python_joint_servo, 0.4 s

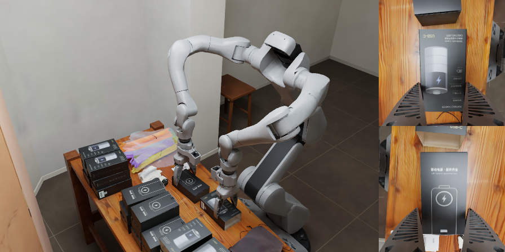R joints 56 -29 -148 -113 63 -37 12, 391 -176 53, 0 0 -100, 99 12 1, 111. L joints -48 28 134 -114 -79 51 0, 362 115 58, -1 0 -100, -100 -4 1, 102. Base. Head 0 49. Camera 1180 1017 1353, -47 -68 -56, -83 56 0
right.servo_j([0.978, -0.497, -2.589, -1.976, 1.094, -0.637, 0.214])
right.gripper.move(0.111)
left.servo_j([-0.840, 0.486, 2.332, -1.995, -1.374, 0.886, -0.007])
left.gripper.move(0.102)
base.move(0.000, 0.000, 0.000)
head.move(0.000, 0.860)

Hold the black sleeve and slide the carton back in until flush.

right.gripper.move(0.112)
left.servo_j([-0.840, 0.329, 2.264, -1.887, -1.495, 1.025, -0.005])
left.gripper.move(0.099)
head.move(0.000, 0.858)
